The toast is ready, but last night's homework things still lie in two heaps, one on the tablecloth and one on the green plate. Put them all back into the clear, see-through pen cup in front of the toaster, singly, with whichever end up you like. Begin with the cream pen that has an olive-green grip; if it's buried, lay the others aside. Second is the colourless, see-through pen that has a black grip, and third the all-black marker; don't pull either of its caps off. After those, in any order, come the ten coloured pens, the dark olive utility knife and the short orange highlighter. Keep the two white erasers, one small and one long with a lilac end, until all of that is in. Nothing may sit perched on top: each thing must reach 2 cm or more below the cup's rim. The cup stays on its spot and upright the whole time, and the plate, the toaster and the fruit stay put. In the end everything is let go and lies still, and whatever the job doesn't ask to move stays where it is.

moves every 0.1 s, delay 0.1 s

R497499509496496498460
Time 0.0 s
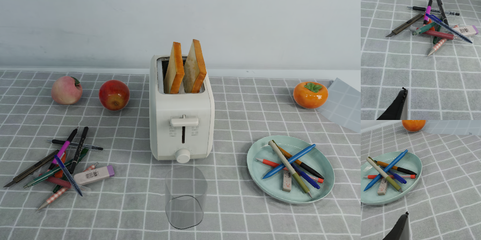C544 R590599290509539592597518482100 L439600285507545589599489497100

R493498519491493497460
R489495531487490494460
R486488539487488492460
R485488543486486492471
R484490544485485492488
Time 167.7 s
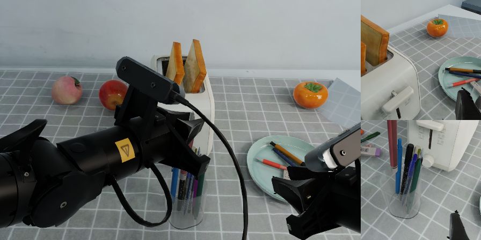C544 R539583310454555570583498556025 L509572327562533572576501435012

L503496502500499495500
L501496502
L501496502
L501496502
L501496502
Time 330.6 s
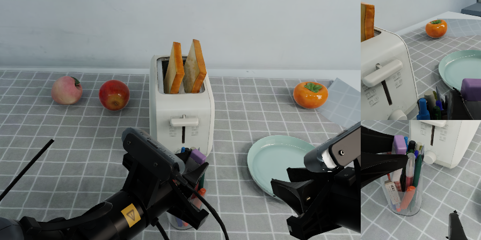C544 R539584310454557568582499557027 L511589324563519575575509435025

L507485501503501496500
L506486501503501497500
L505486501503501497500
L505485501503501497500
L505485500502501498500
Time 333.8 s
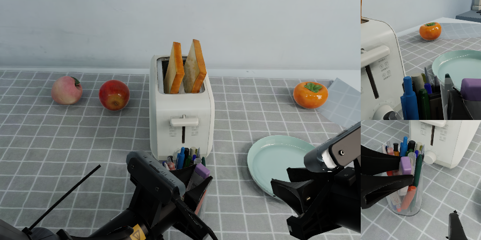C544 R539584310454557568582499557027 L513597323566513574574508433025

L496506500
L497504500
hold
hold
hold
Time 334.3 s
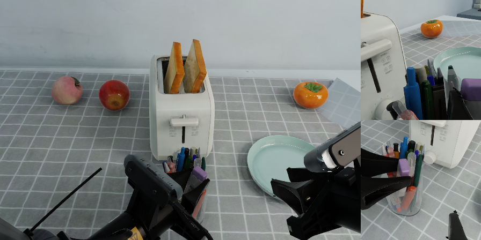C544 R539584310454557568582499557027 L512598323565514575574508434025

L500501500500499501514
L500501500500499500507
hold
hold
hold
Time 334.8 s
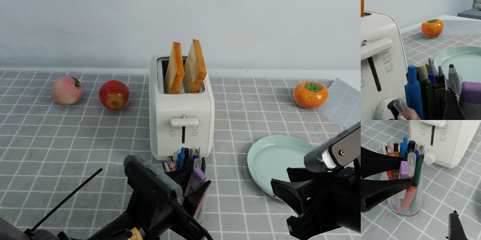C544 R539584310454557568582499557027 L512599323565514575575508434032

hold
hold
hold
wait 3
L496490494499500502500
L491481488497500503500
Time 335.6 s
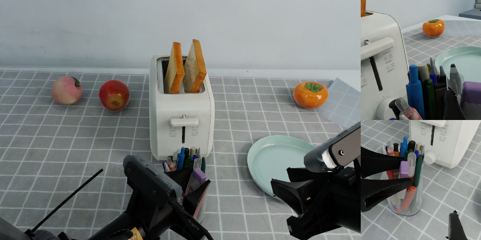C544 R539584310454557568582499557027 L512598323564514575575508434032

L483472479493500506500
L476469473490500509500
L470478470486500511500
L467488470484500512500
L472497476485500510500
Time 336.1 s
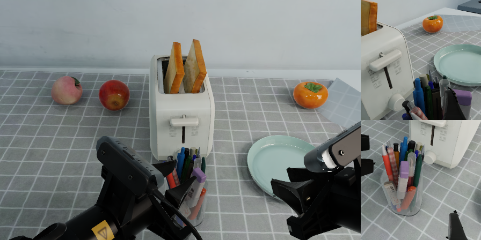C544 R539584310454557568582499557027 L504586314563525574575507434032

L473500479486500509500
L474500482487500508500
L476499483488500508500
L480499486490500506500
L484496489492499505500
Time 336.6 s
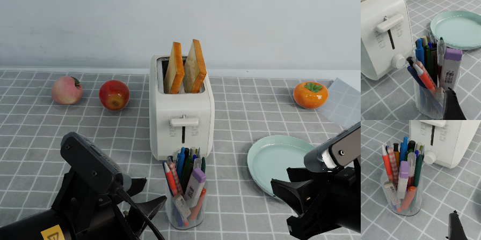C544 R539584310454557568582499557027 L494585305559545567573504432032

L487494493494498503500
L489494495496498503500
L490494496497498502500
L490493496497498502500
L491493497497498502500
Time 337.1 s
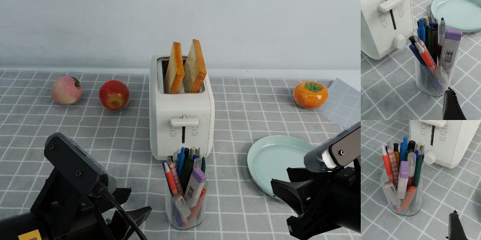C544 R539584310454557568582499557027 L490585301556553563574502433032

L491493497497498502500
L493494498498498502500
L495494500
L497494501
L498494502
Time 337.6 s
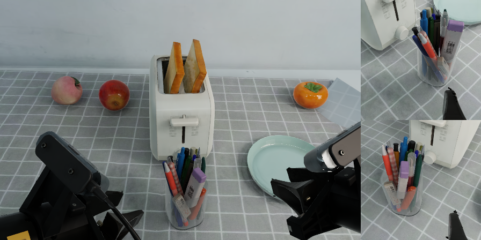C544 R539584310454557568582499557027 L487585300554557562575501434032

L498494502
L498493502
L498495501
L499497501
hold
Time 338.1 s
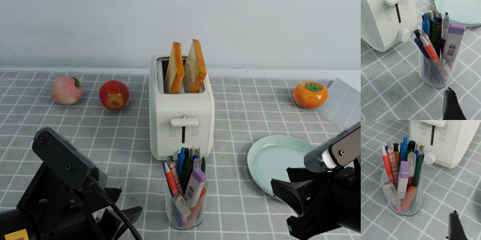C544 R539584310454557568582499557027 L487583300554556563575502434032

hold
hold
hold
hold
hold
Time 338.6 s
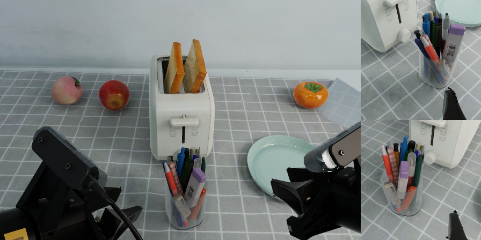C544 R539584310454557568582499557027 L487583300553556563575502434032

hold
hold
hold
hold
hold
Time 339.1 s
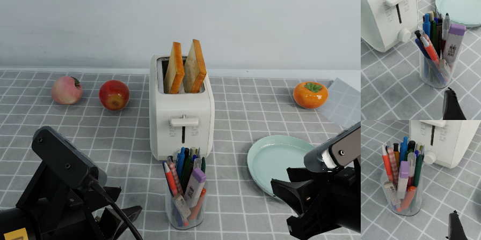C544 R539584310454557568582499557027 L487583300553556563576502434032

hold
hold
hold
hold
hold
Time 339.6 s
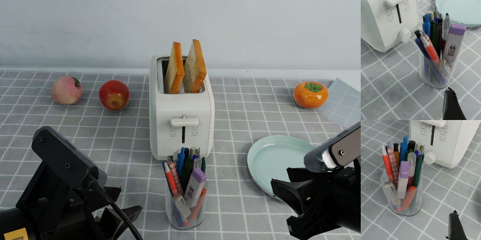C544 R539584310454557568582499557027 L487583300553556563576502434032

done
